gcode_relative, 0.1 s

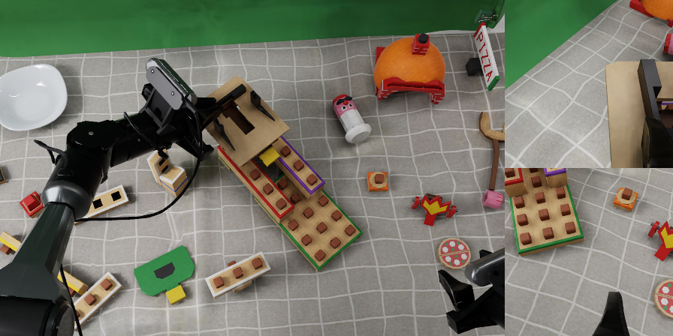R 244 -249 169, 66 24 -71, 34 -94 0, 57. L 528 74 126, 51 -71 -49, -81 -58 0, 10. Camera 94 41 929, 38 -3 -92, -7 -100 0

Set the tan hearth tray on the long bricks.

T1 G91 G1 X0.0 Y0.0 Z0.0 A0.0 B0.0 C0.0 S57.4
T2 G91 G1 X-4.6 Y-4.5 Z0.0 A0.0 B0.0 C0.0 S0.0
